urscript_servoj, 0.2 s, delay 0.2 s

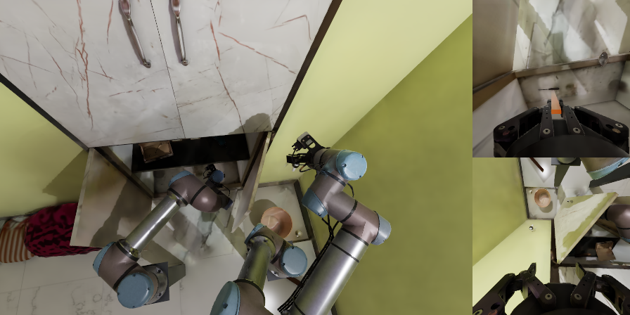R joints 46 -126 110 -95 -70 -41, 380 -366 613, 49 1 -87, -2 100 0, 87. L joints 43 2 70 -175 -75 -37, 628 -66 -254, 35 1 -94, 12 99 5, 20. Camera 75 6 1399, 38 -14 -92, -16 -98 9
servoj([0.7972, -2.2012, 1.9259, -1.6661, -1.2209, -0.7157]) # right
rq_move(1) # right
servoj([0.7508, 0.0329, 1.2234, -3.0588, -1.3107, -0.6406]) # left
rq_move(197) # left

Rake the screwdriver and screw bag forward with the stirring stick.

rq_move(0) # right
servoj([0.7463, -0.0232, 1.2874, -3.0049, -1.3385, -0.3323]) # left
rq_move(255) # left
